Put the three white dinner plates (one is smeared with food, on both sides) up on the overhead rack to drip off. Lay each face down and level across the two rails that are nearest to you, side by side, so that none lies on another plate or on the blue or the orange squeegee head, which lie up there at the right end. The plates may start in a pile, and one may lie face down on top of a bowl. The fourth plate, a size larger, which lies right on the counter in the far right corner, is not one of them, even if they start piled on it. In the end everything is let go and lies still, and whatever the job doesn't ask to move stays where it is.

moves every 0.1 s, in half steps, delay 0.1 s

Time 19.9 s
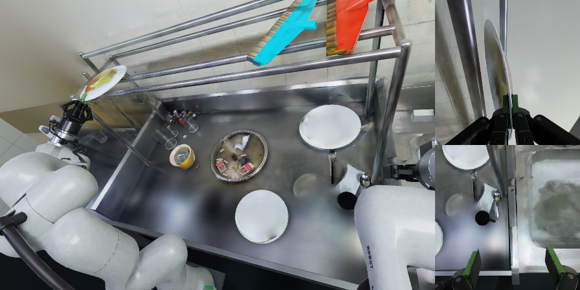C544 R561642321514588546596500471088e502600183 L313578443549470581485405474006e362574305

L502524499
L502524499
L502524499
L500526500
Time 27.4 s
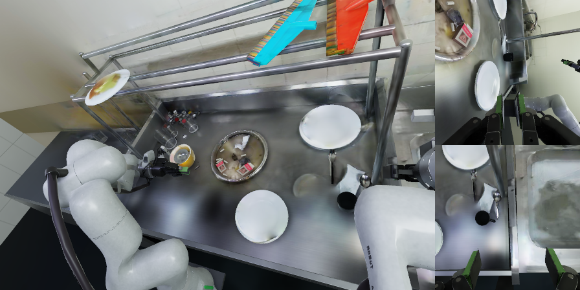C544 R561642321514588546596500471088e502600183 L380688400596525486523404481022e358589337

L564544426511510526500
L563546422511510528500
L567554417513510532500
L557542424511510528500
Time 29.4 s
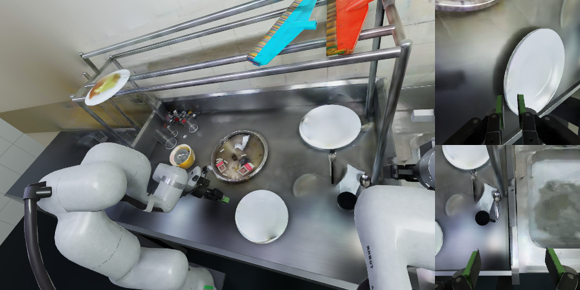C544 R561642321514588546596500471088e502600183 L414725372561578487573439470022e379575315

L514506466504500505500
L514510466504500505500
L514512466504500505500
L512514467504502505500
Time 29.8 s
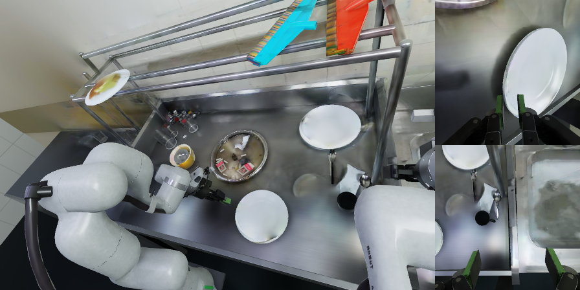C544 R561642321514588546596500471088e502600183 L416726371560579488574440470022e380575315

L510514465504502505500
L506512468504504505500
L503510470503504503500
L501508472
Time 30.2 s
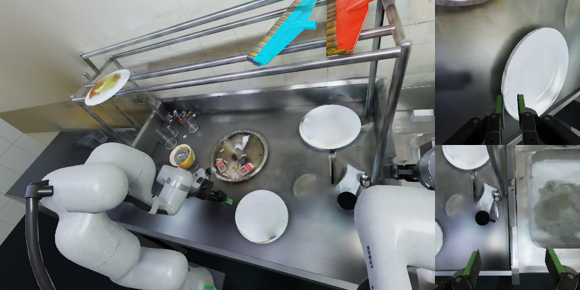C544 R561642321514588546596500471088e502600183 L417727370559580489575441471022e381575315

L501508472
L501508472
L500506475
L501502483
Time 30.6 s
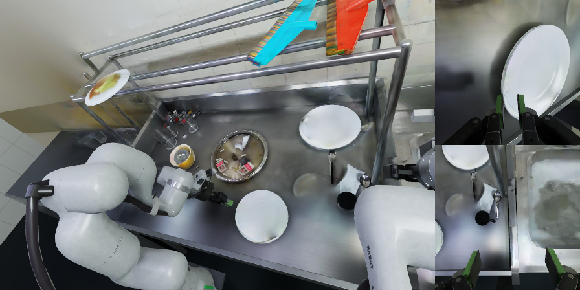C544 R561642321514588546596500471088e502600183 L417728368558581489576442470022e381575315

L499496492
L500492500
L501492502
L501492502
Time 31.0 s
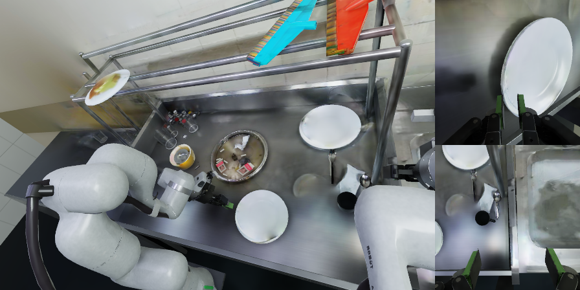C544 R561642321514588546596500471088e502600183 L417729367557581488575442469022e381575315

L501492502
L500494500
hold
hold
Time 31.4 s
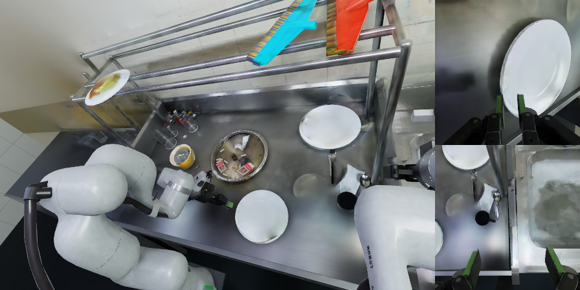C544 R561642321514588546596500471088e502600183 L417728367558581489575442468022e381575313

hold
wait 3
L505520496500498506500
L508534493502498512500
L512542492502498514500
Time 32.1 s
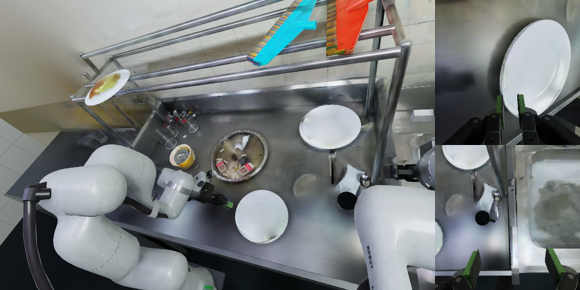C544 R561642321514588546596500471088e502600183 L417728367557581490575442468022e381575313

L514546491502500512500
L515548493499502509500
L510548497498502507500
L506542500
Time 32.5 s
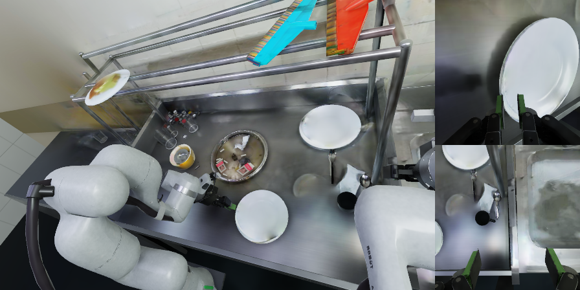C544 R561642321514588546596500471088e502600183 L420732365553584492579447469022e384575314

L508540504
L511538507
L512536511
L512538511
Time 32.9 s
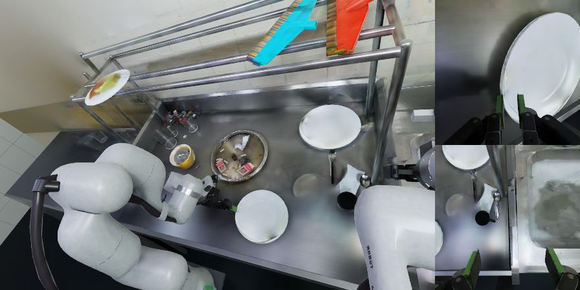C544 R561642321514588546596500471088e502600183 L420734364552585492580448469022e385576316

L512538511
L510534511
L509530510
L508526510
